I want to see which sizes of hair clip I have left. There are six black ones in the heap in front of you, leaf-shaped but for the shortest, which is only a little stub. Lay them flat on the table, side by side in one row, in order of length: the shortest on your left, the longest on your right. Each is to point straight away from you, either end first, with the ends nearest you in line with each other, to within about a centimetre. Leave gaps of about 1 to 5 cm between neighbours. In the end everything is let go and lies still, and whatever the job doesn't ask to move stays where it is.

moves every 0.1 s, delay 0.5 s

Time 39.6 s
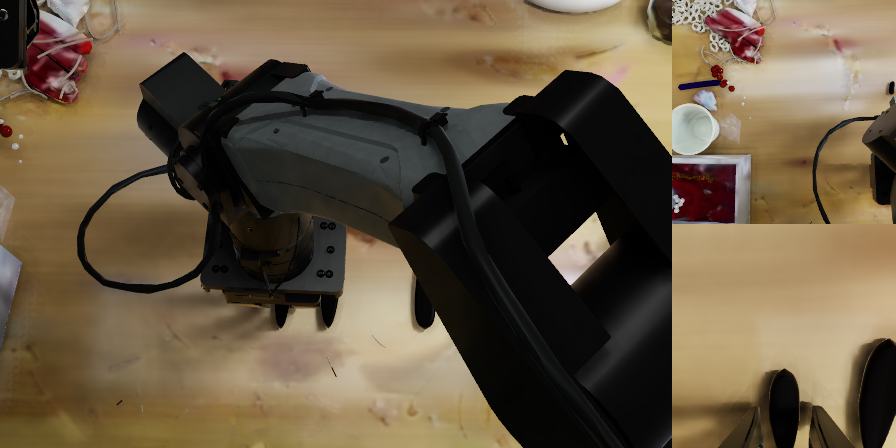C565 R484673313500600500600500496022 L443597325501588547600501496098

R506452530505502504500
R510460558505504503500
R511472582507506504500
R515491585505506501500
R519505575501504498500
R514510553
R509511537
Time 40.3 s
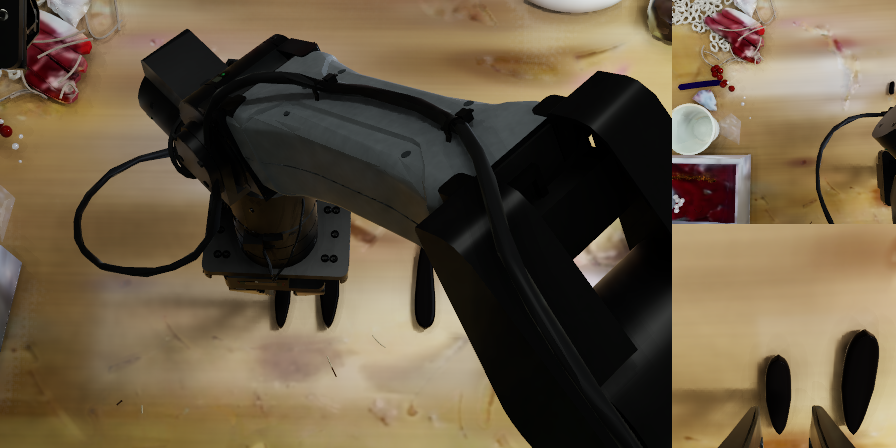C565 R485664319499600502600501495022 L443597325501588547600501496098

R506505519
R503498514
R503493514503502500500
R503492514503502501500
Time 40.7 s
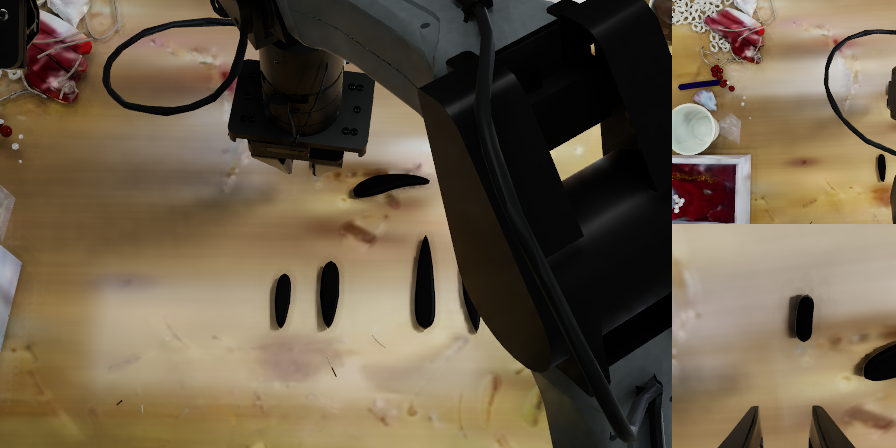C565 R489666344498600503599502488022 L443597325501588547600501496098

R504493513503502500500
R505494511503502500500
R505495509
R504497505
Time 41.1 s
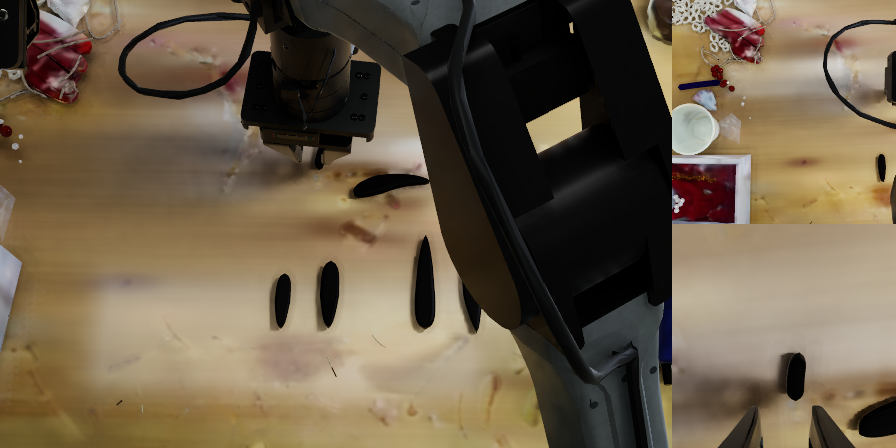C565 R489669345499600502600502490022 L443597325501588547600501496098

R502498504
R501499502
hold
hold
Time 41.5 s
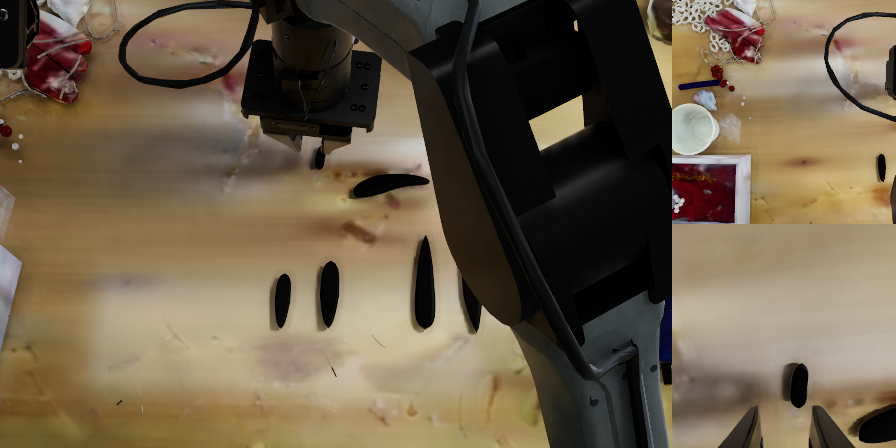C565 R490668347498600504599503489022 L443597325501588547600501496098

hold
R500504498499503500500
R500508497497505499500
R501513496496505498500
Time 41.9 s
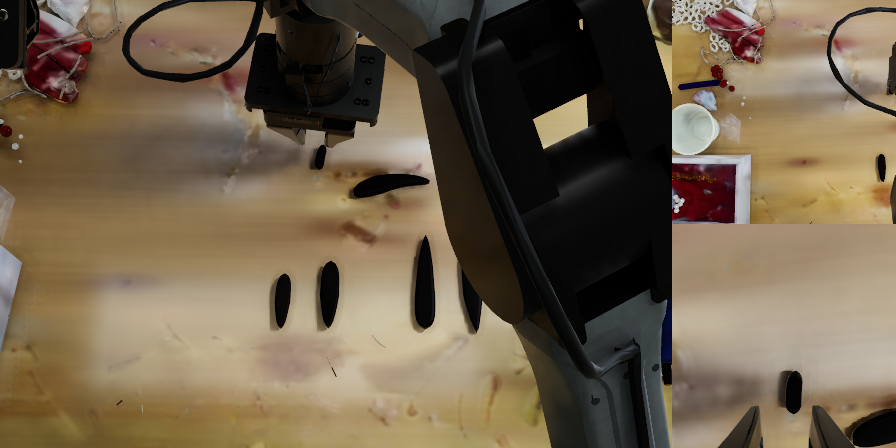C565 R490667348498600505599502489022 L443597325501588547600501496098

R501516495495504498500
R502516495496503498500
R501514495496502498500
R501509495497502499500
R501506496
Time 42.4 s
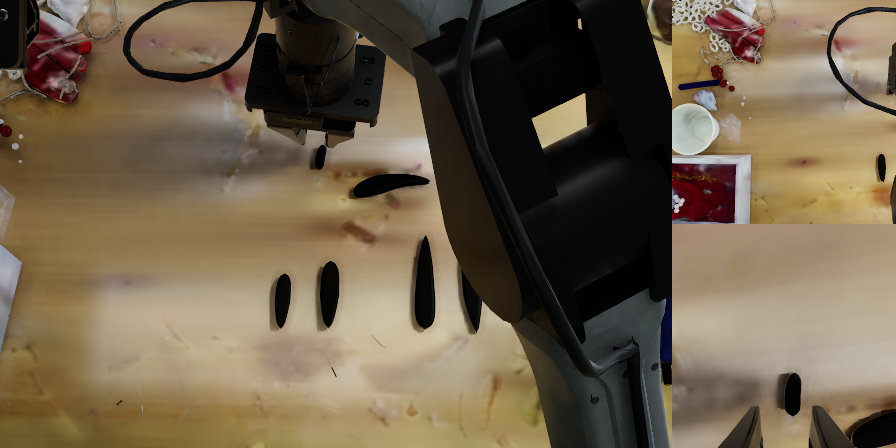C565 R490669348499600504599501487022 L443597325501588547600501496098

R500503497
R500502497
R501502497
R500502497
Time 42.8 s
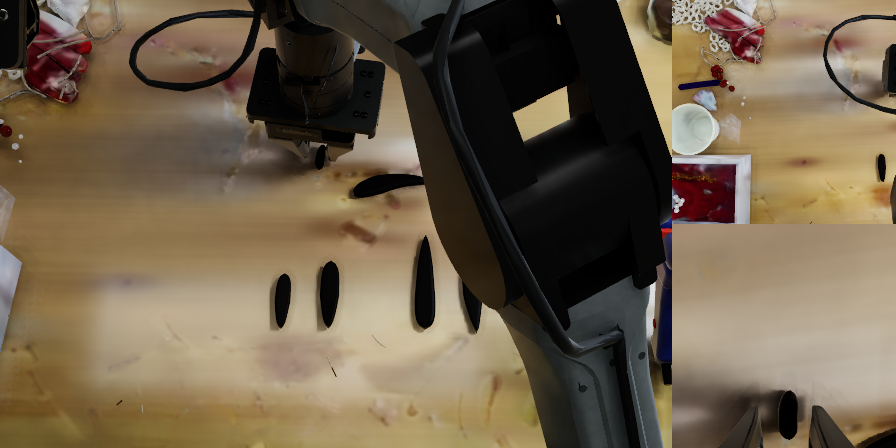C565 R491673347501600501599499486022 L443597325501588547600501496098

R500502497
R500502498
R500502498
R500502498
R500501498
R500501498
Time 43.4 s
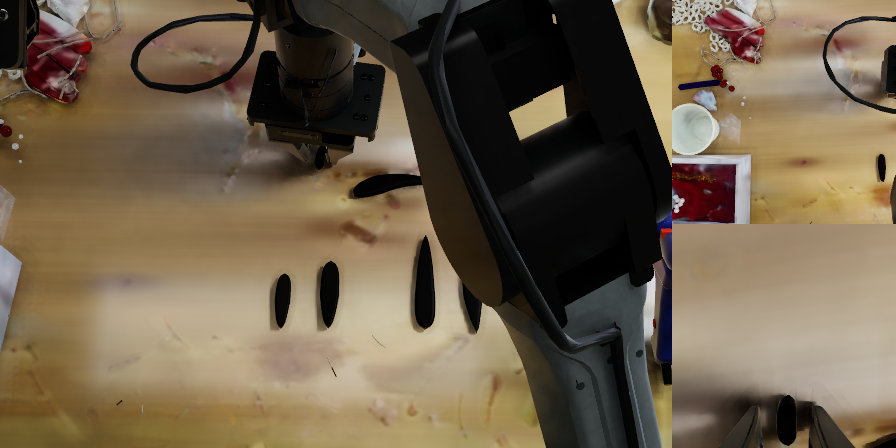C565 R491673347501600500599499485022 L443597325501588547600501496098

R500501498
hold
hold
hold
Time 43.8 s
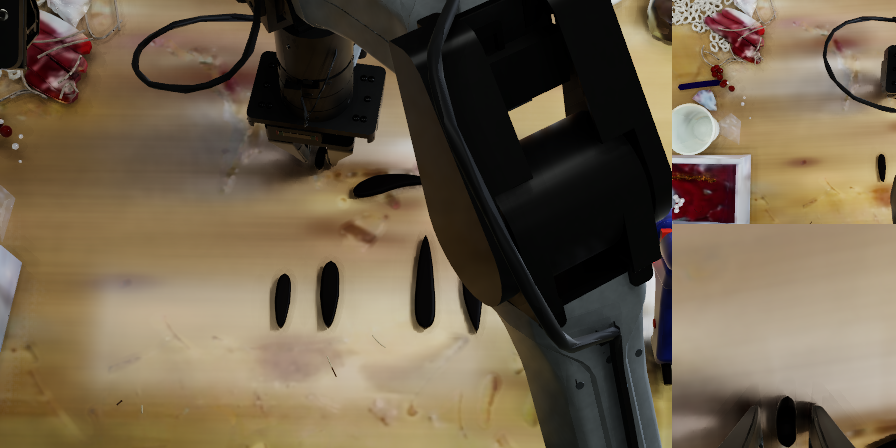C565 R491674347501600500599499484022 L443597325501588547600501496098

hold
R500501498
hold
hold
R500500499500500500484
R500500499500500500484
R500500500500500500493
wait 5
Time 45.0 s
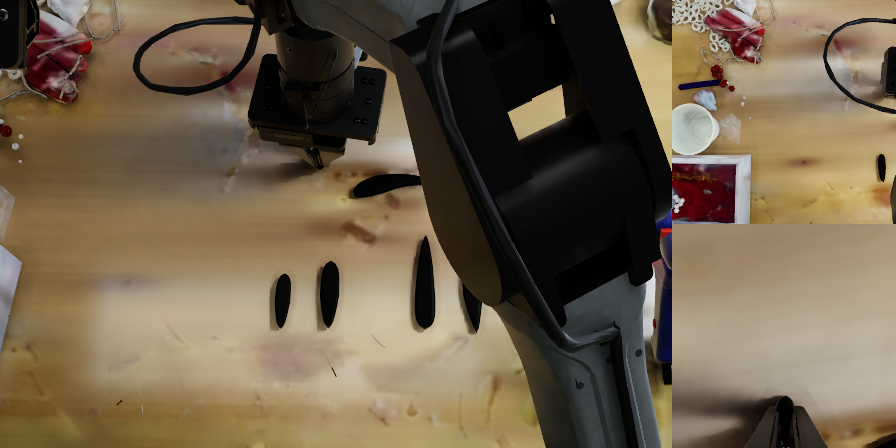C565 R491674347502600500599498484007 L443597325501588547600501496098

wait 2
R498487503503500502495
R496475506506500503495
R493461493506498503495
R490447480505497503506
R480453460504495502500
R467469445504493502500
R463486433501492501500
R464493431500493500500
R469500443502495502500
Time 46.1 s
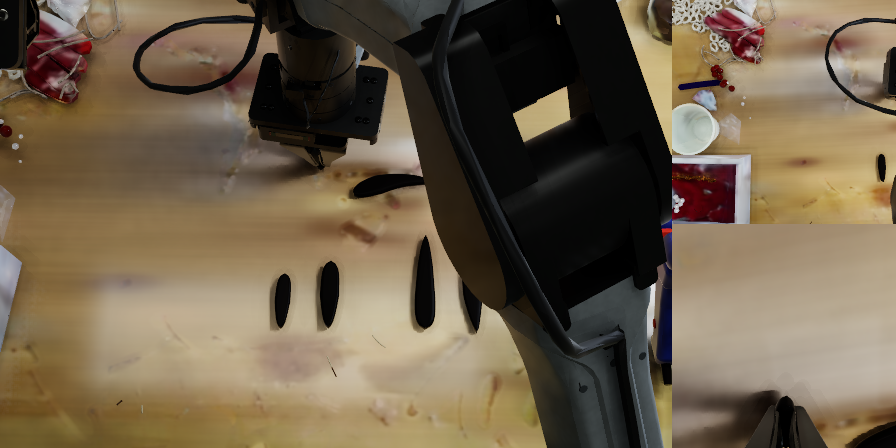C565 R492669344502600499599498484007 L443597325501588547600501496098

R471506452503497503500
R482512472503499503500
R490514487502501503500
R494510498502502503500
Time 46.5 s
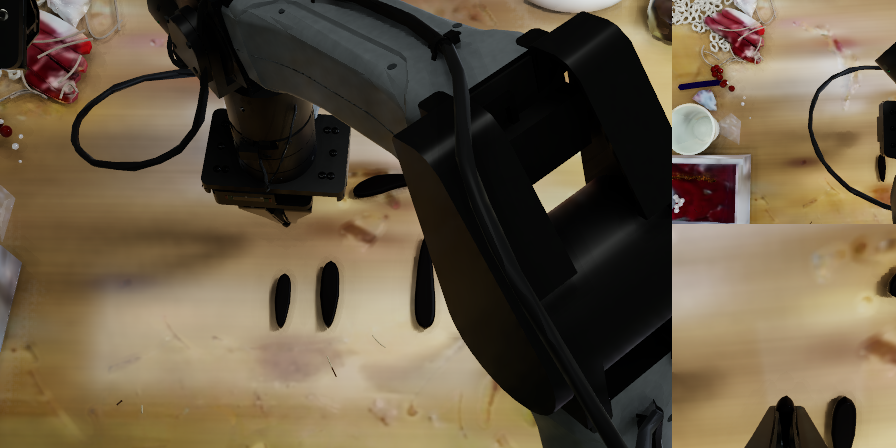C565 R482665322504600497600495496007 L443597325501588547600501496098

R496508500
R496504500
R497502499
R497501499
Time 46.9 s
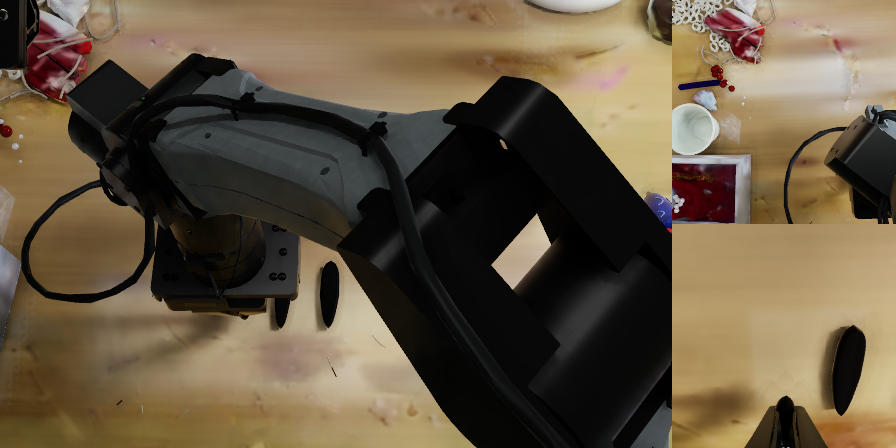C565 R476671310504600498600496500007 L443597325501588547600501496098

R497501500
R496501500
R496500500
R497500499
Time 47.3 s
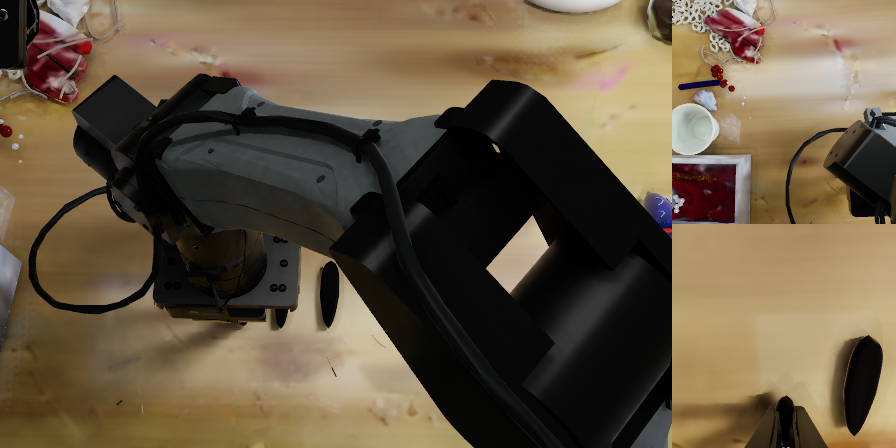C565 R476673310503600499600497498007 L443597325501588547600501496098

R498500499
R498500499
hold
hold
hold
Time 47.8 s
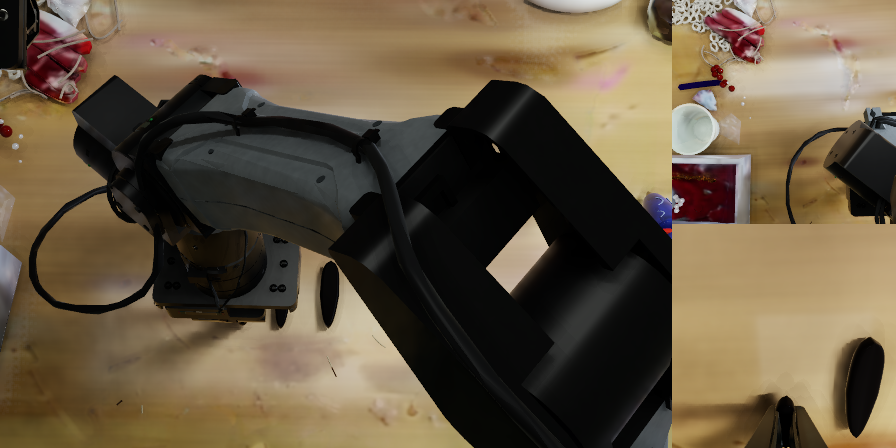C565 R476673310502600499600498498007 L443597325501588547600501496098

hold
hold
R500500500500500500525
R500500500500500500525
R500500500500500500514
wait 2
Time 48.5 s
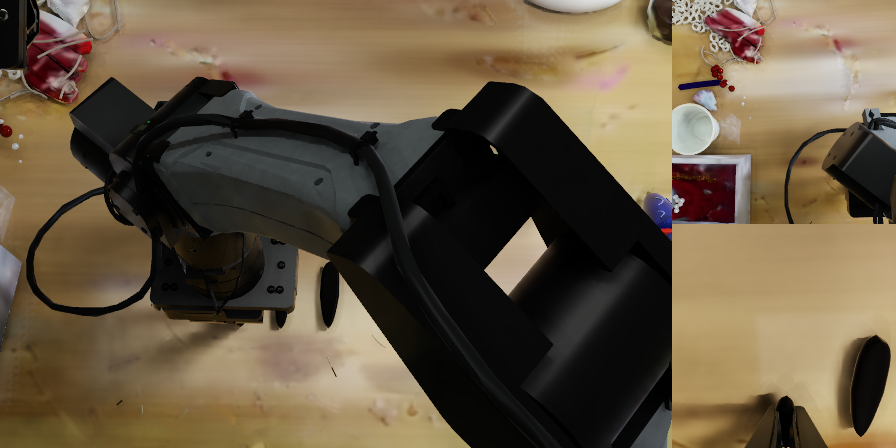C565 R475673310502600500600498498007 L443597325501588547600501496098

hold
R497489503503500503500
R494478505505500505500
R505465510505509505500
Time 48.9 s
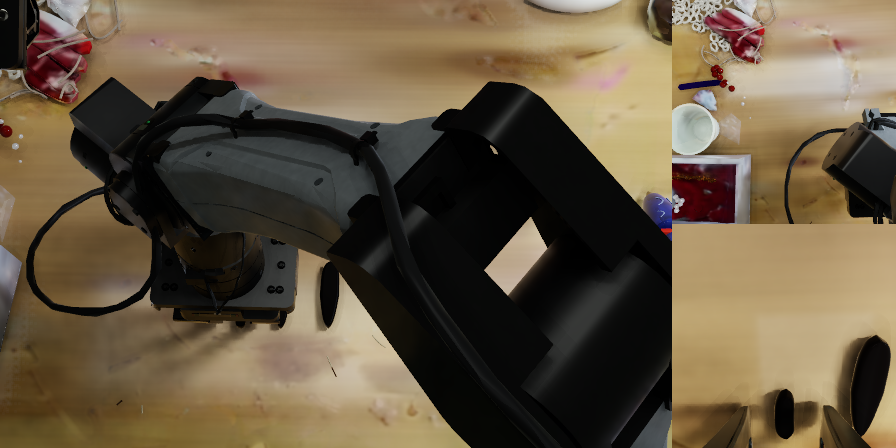C565 R475673310502600500600498498031 L443597325501588547600501496098

R515451516505518505500
R526457531504533506500
R532470547505546506500
R535482550504554505500
R534486547503557504500
R533488547503559504500
R535491548503560504500
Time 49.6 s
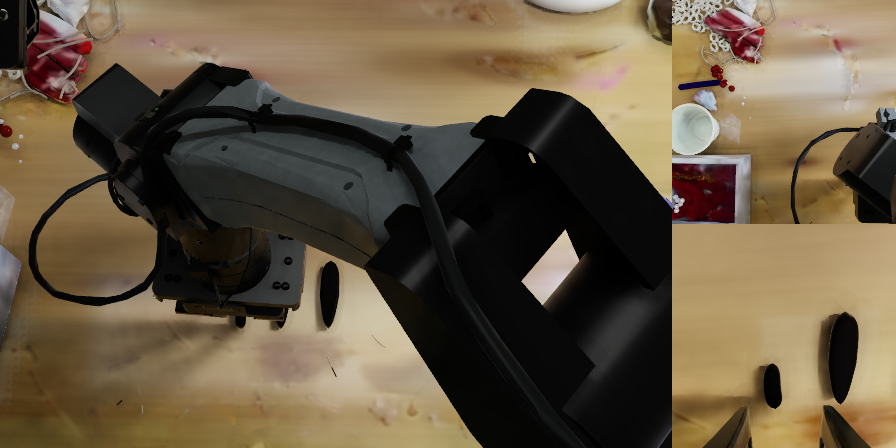C565 R479666312500600501599500485031 L443597325501588547600501496098

R537498546501555503500
R537502545500550502500
R526506535501534502500
R517509523501521501500
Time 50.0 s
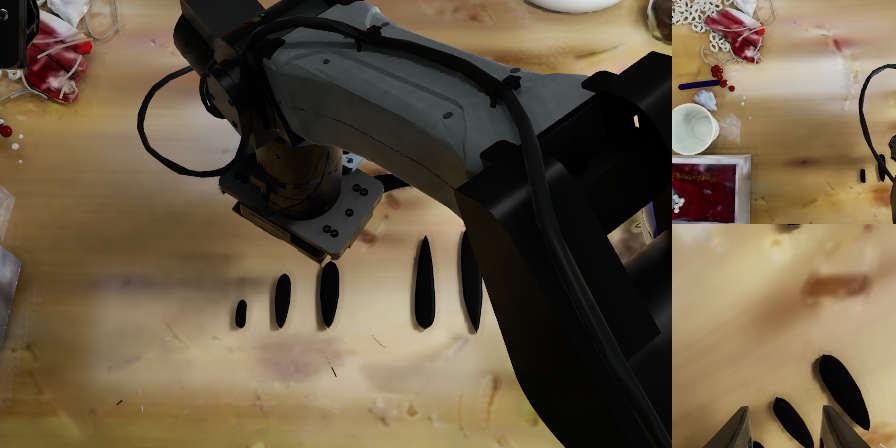C565 R491663327498600503576503435031 L443597325501588547600501496098

R507505514502511501500
R504500509502506500500
R505497507502504500500
R505496507501503500500
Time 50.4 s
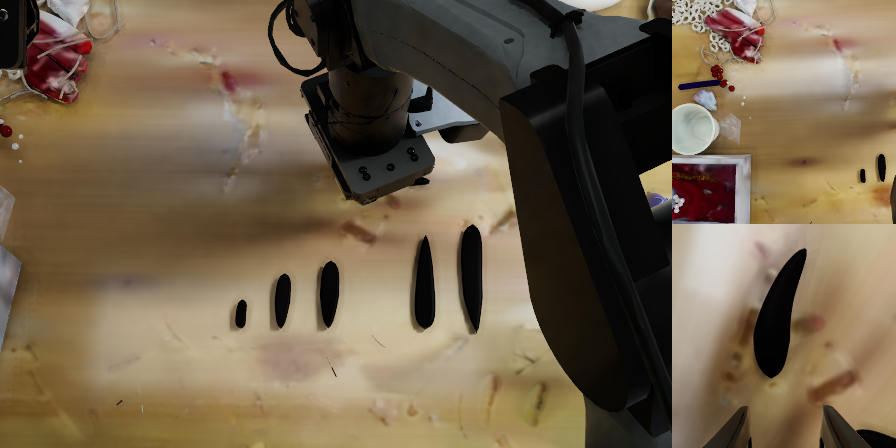C565 R502666339499600502534503406031 L443597325501588547600501496098

R505496506
R505496507
R505496506
R503496506
